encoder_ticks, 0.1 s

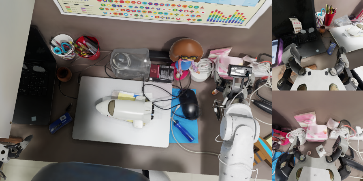R joints -85 -67 99 -107 -71 0 41, 522 -384 109, 90 -7 -43, -4 -100 7, 119. L joints 146 -83 -123 -131 66 -33 4, 255 351 150, 94 -23 -26, -25 -97 -2, 120. Camera 203 -59 1029, 23 2 -97, 9 -100 0
1077,1287,3173,835,1244,2050,2511,119,3709,1106,649,558,2802,1669,2090,120

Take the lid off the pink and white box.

1098,1285,3163,858,1239,2050,2502,120,3709,1106,649,558,2802,1669,2090,120
